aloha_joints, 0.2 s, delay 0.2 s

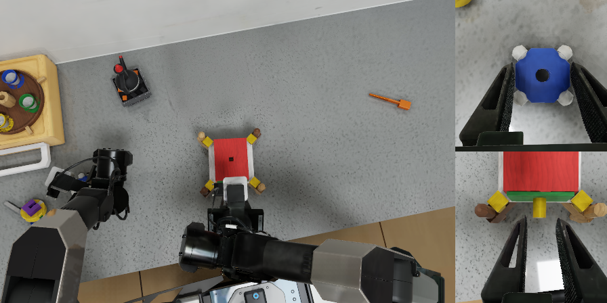R joints 68 123 -97 49 -44 72, 258 2 137, 63 -9 -77, -15 -99 -1, 24. L joints -16 117 -56 11 40 -70, 361 338 35, 33 55 -76, 86 -51 0, 49. Camera 199 27 902, 20 -4 -98, -20 -98 0
[-0.287, 2.045, -0.978, 0.193, 0.696, -1.224, 0.55, 1.194, 2.154, -1.698, 0.849, -0.768, 1.251, 0.27]

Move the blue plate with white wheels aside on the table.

[-0.296, 2.053, -0.964, 0.158, 0.702, -1.222, 0.08, 1.194, 2.154, -1.698, 0.849, -0.768, 1.251, 0.28]
